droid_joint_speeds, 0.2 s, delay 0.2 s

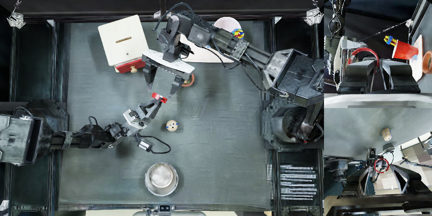R joints -32 32 -23 48 96 91, 102 9 191, -73 21 -65, -45 -86 23, 61. L joints -10 23 43 -44 -84 96, 79 9 163, 55 -82 17, -5 -23 -97, 3. Camera 3 -6 849, 8 1 -100, 0 -100 -1

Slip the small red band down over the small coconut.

[0.01, -0.01, 0.01, 0.00, 0.00, 0.01, 0.00, 0.00, 0.00, 0.00, 0.00, 0.00, 0.00, 1.00]
